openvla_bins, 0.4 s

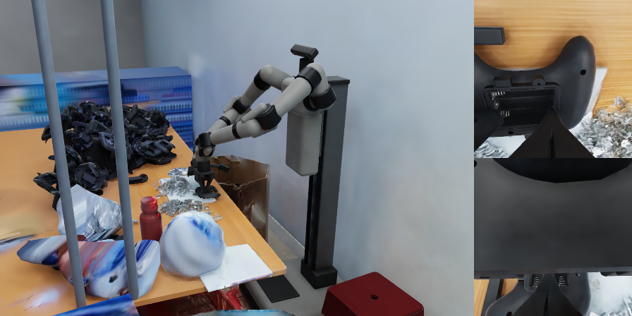R -148 122 1984, 28 78 -56, -94 11 -32, 0. L -138 140 1938, 3 97 25, 35 23 -91, 0. Camera 832, 0 -94 -34

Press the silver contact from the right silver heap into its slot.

128 128 128 128 128 128 0 128 130 129 128 128 128 0
